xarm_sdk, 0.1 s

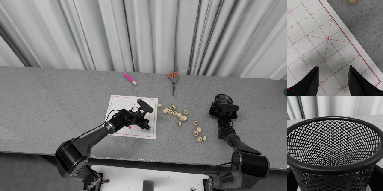R 410 -377 68, 92 -15 -35, -15 -99 2, 84. L 292 65 66, 38 -31 -87, -64 -77 -1, 37. Camera -116 43 905, 56 3 -82, 6 -100 0
right.set_servo_cartesian([409.7, -377.3, 68.4, 176.0, -69.3, -4.8])
right.set_gripper_position(715)
left.set_servo_cartesian([292.0, 65.2, 66.2, -179.5, -29.2, -40.1])
left.set_gripper_position(313)

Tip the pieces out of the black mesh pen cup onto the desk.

right.set_servo_cartesian([414.4, -380.9, 106.3, 180.7, -77.8, -10.6])
right.set_gripper_position(507)
left.set_servo_cartesian([289.1, 66.2, 78.1, -179.6, -30.4, -40.1])
left.set_gripper_position(304)
